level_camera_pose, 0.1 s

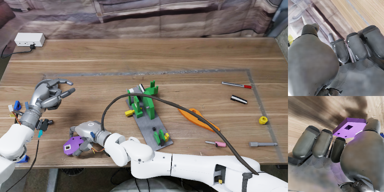R -271 845 348, -48 86 -16, 30 -1 -95, 66, tips -51 -124 237, -50 -207 237, -14 -141 137, 7 -140 130, 21 -146 122. L -271 678 507, 90 22 36, -42 31 85, 31, tips -60 150 219, -60 189 219, -25 149 131, -6 151 126, 10 156 118. Camera 877, 0 82 57, 100 0 0
R432711337452586484530499405066t500500500i500500500m500500500r500500500l500500500 L432669377590522536458531585031t500500500i500500500m500500500r500500500l500500500

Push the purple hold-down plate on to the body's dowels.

R432711337452586484530500405023 L435668375588530536457519588025t501502499i501499500
